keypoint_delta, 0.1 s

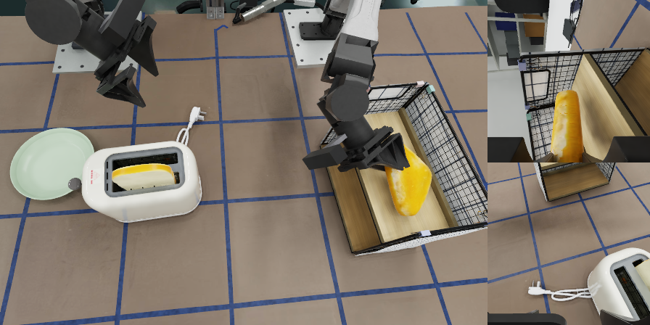R -163 457 364, 69 71 -12, -20 3 -98, 74. L 331 486 220, 59 37 -71, -24 93 29, 27. Camera 702, 6 91 41, 100 -6 0

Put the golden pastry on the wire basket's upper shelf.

R500500500500500500501500500 L503511501506498505504507507
